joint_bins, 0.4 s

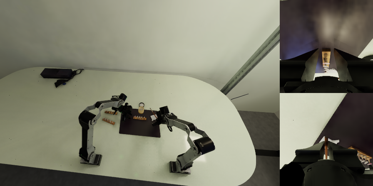R joints 22 94 41 -10 -2 -10, 316 -161 45, 41 20 -89, -53 85 -6, 6. L joints -21 118 70 -31 28 66, 337 72 29, 0 -50 -86, 100 -1 0, 31. Camera -104 -19 905, 63 3 -78, 8 -100 3

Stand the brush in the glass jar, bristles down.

122 136 179 66 139 45 0 128 128 128 128 128 128 92
